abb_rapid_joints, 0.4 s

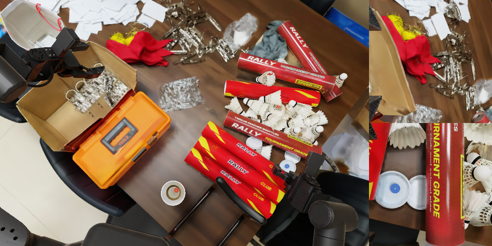R joints -3 -56 1 -99 -89 67 -35, 426 -435 77, 37 -3 -93, -7 -100 1, 108. L joints -67 77 -57 -109 69 59 -13, 538 354 300, 58 -27 -77, -56 -82 -13, 85. Camera 247 -62 1169, 20 7 -98, 33 -94 0
T_ROB_R: MoveAbsJ [-3.4,-55.9,1.4,-98.9,-88.6,66.9,-34.7], vmax, fine, tool0;
T_ROB_R: g_MoveTo 108.0;
T_ROB_L: MoveAbsJ [-67.3,77.2,-56.5,-108.8,68.6,58.5,-12.6], vmax, fine, tool0;
T_ROB_L: g_MoveTo 85.2;

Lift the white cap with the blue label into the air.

T_ROB_R: g_MoveTo 107.3;
T_ROB_L: MoveAbsJ [-64.2,71.3,-62.2,-108.4,57.3,42.9,-8.7], vmax, fine, tool0;
T_ROB_L: g_MoveTo 86.4;
